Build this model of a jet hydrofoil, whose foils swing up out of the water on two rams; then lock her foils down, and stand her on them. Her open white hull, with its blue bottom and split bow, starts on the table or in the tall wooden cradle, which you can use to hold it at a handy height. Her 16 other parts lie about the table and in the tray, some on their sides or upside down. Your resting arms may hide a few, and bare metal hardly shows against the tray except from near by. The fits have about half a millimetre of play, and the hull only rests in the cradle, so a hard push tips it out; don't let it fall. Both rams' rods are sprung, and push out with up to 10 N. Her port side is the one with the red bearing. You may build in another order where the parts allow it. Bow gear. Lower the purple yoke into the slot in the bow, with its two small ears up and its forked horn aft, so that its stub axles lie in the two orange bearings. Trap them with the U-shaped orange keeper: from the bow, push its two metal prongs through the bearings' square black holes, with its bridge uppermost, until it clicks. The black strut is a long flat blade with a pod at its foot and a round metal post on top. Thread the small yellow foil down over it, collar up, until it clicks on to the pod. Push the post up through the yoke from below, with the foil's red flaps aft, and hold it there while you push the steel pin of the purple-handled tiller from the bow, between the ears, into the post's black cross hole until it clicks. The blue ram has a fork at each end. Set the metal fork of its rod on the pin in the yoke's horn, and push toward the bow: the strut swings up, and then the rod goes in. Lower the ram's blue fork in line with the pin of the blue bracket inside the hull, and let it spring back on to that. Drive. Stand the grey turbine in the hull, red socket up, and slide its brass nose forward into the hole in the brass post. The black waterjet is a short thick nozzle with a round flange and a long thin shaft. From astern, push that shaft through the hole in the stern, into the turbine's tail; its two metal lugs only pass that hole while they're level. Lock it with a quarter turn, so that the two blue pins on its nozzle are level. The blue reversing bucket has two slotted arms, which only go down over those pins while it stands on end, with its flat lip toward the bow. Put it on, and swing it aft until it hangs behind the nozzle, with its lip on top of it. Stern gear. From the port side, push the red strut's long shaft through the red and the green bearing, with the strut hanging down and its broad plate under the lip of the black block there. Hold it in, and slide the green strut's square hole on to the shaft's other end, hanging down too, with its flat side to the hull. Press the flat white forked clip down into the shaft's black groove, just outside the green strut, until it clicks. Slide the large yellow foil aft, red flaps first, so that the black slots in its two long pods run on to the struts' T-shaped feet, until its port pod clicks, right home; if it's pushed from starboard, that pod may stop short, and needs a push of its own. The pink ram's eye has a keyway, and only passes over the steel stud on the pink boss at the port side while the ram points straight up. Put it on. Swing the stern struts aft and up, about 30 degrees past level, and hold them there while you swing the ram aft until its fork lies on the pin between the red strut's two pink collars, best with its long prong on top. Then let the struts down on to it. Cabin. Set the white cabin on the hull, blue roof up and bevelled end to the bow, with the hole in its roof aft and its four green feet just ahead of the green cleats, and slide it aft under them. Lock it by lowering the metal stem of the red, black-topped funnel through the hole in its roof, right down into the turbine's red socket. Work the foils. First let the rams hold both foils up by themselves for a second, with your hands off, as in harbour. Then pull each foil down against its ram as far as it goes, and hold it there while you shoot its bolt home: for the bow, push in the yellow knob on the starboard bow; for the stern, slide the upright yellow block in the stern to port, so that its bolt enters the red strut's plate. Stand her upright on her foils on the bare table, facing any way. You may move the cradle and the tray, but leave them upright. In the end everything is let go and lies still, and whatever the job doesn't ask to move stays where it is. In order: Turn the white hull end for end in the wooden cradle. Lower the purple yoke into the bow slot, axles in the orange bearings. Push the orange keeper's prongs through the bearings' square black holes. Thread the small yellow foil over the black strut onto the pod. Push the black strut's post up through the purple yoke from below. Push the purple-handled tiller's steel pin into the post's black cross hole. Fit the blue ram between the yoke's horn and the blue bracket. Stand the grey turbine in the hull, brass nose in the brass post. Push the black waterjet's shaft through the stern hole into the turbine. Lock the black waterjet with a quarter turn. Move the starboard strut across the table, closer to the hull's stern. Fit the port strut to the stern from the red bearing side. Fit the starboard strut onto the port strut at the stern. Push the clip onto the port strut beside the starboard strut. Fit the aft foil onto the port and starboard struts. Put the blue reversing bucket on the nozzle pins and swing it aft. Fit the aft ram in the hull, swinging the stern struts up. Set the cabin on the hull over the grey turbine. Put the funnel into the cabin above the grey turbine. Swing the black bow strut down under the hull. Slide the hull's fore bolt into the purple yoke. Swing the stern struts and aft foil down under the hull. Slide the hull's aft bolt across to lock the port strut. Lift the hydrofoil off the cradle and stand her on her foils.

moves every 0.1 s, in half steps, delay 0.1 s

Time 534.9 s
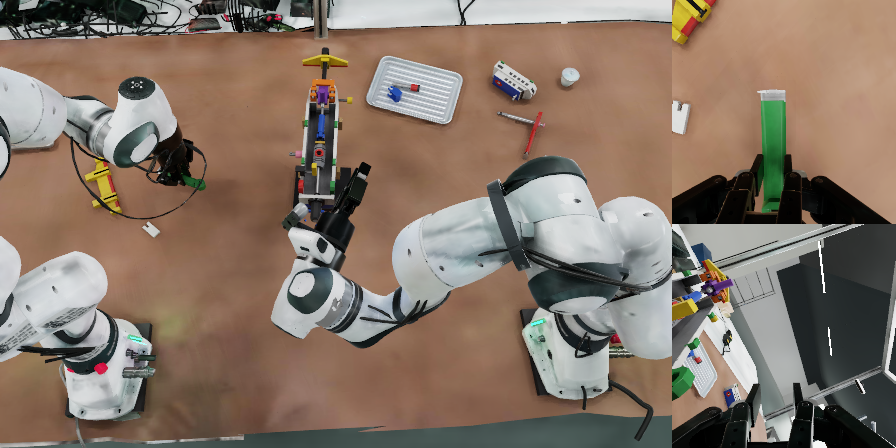C565 R515723391542487590527407474036e575657323 L403788417499600501541500591023e366639344

R583452540510528530500 L542486461501538497490
R583452540510528530500 L544484469501538497490
R583452540512528530500 L544482471504540498490
R580452538512528530500 L545482473504540498490
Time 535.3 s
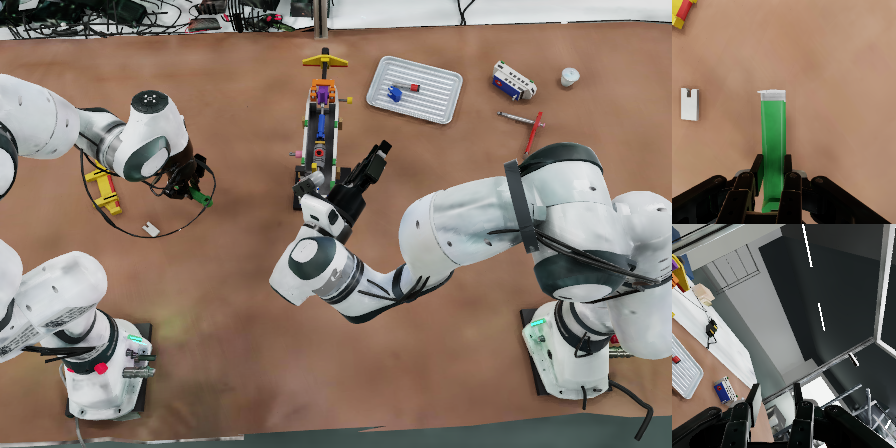C565 R525716399554487583533413465036e578654326 L409789408498600499557502582023e370637339

R580452538512528530500 L545482473506540498490
R580454538510528530500 L544482471506540498490
R578454537510528530500 L545482473506538498490
R575454536511528532500 L545482473506540500490
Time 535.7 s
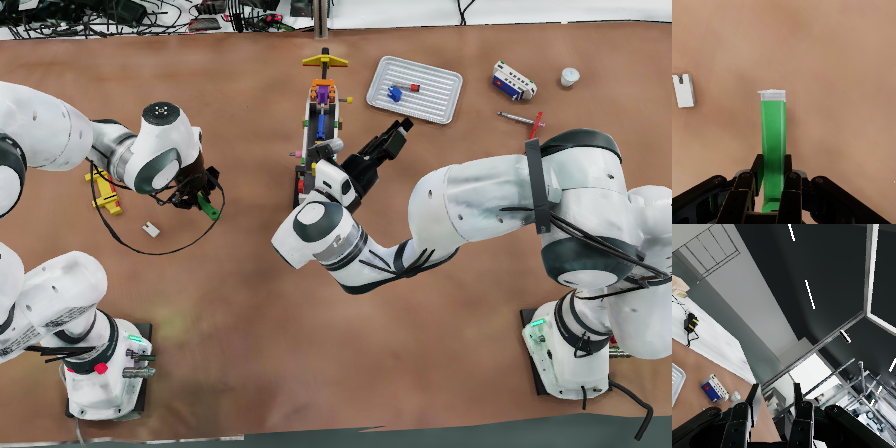C565 R535708408566488575537419455036e582651330 L416789400499600498571502570023e375636335

R575454536513528531500 L548482474508540499490
R570454534513528531500 L552482474508540499490
R571460536514530533500 L555482471508542499490
R570464539514532533500 L558482468506544500490
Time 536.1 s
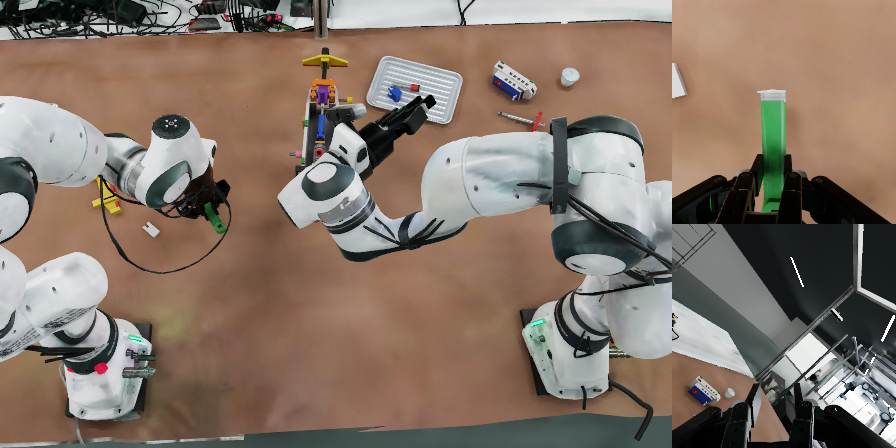C565 R546700416575492565540427445036e586648333 L422789392499600498583502556023e380635329

R563472533511530532500 L556482473506540500490
R564490536514532533500 L561482469506542498490
R564506536514534535500 L566482465506546498490
R553514528513528531500 L559484470505540496490
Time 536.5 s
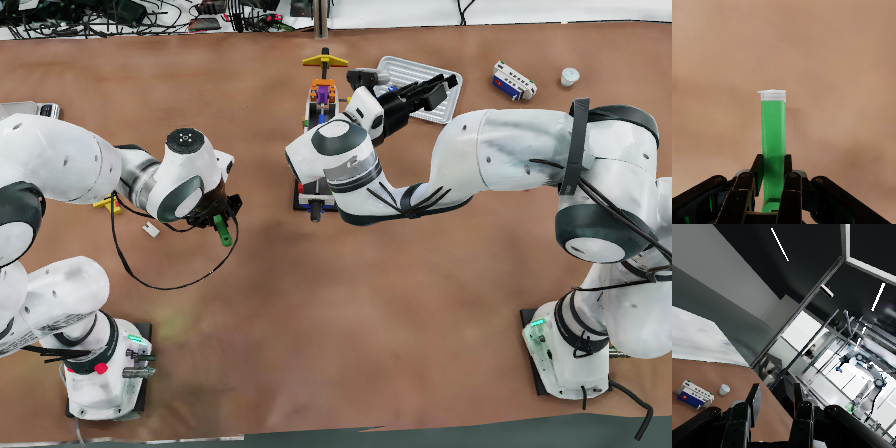C565 R557696424584498554540436435036e589647337 L429788385499600498592502539023e384635324

R547534531513528531500 L559484470506540498490
R541554531515526531500 L559484470505540496490
R534564531515526531500 L560484471505538496490
R534574536515526531500 L563484468505540496490
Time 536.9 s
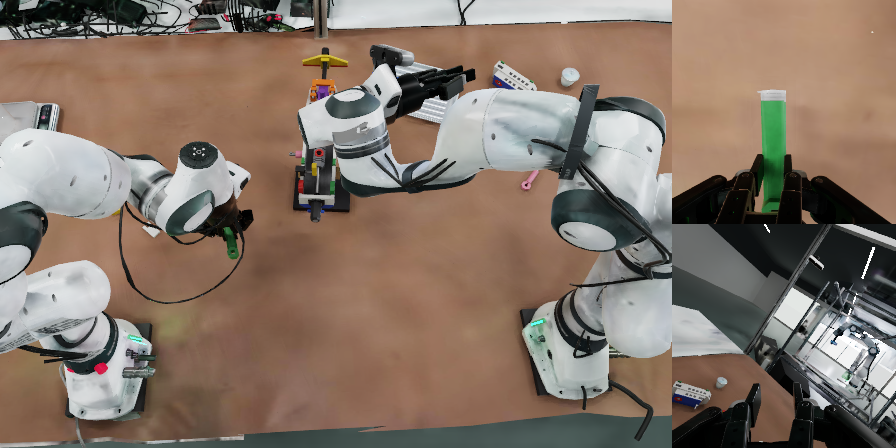C565 R567699430590505542538445426036e590647341 L436788377498600499598502521023e387635320

R531580539517528530500 L564484467505540496490
R529582540517528530500 L566484465503540497490
R529584540517530530500 L567484464502540495490
R529584540517530530500 L570484465502542495490
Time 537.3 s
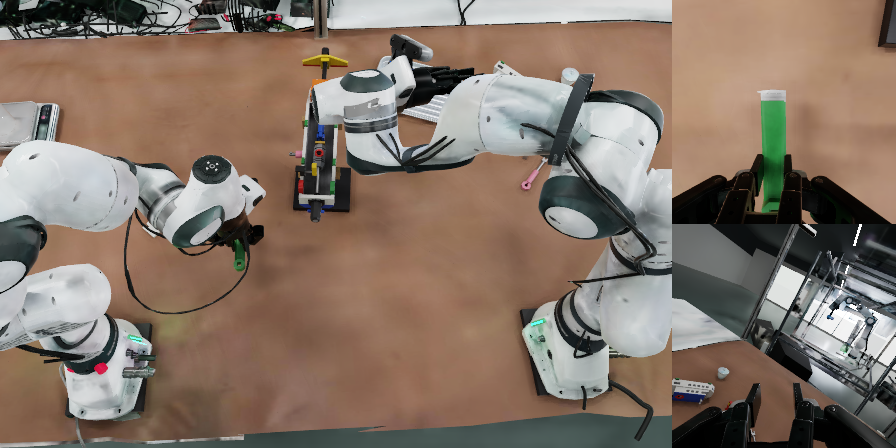C565 R575709436594514532535454419036e590649345 L442788370498600499600502503023e388635318

R527582541516530528500 L571484467502542495490
R527580541518530527500 L571498469502540495490
R526580541518530529500 L571512473502538495490
R526580541518530529500 L576524469498532490490e458524668
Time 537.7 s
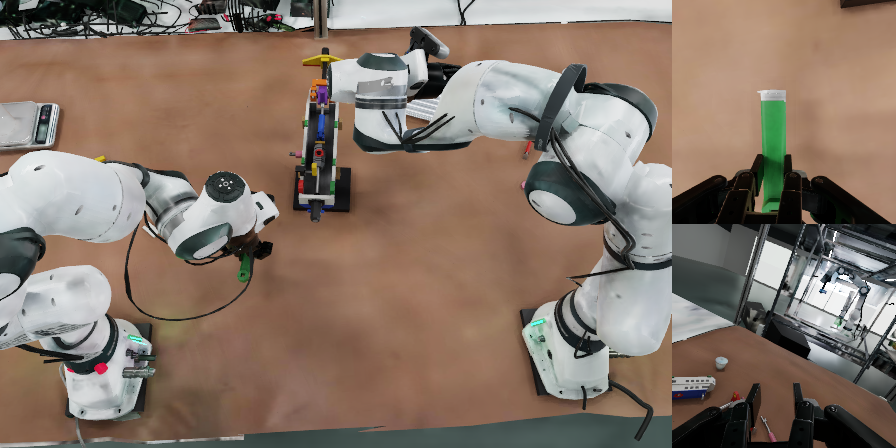C565 R583719442595523520528462412036e589651351 L446789364495600503598506484023e388635319

R526580541518530529500 L577536471490522485490e466534682
R526580543518530529500 L569548472482512483490e481542676
R524580544518530527500 L554554480482504488490
R524580544519530527500 L545548493485502491490
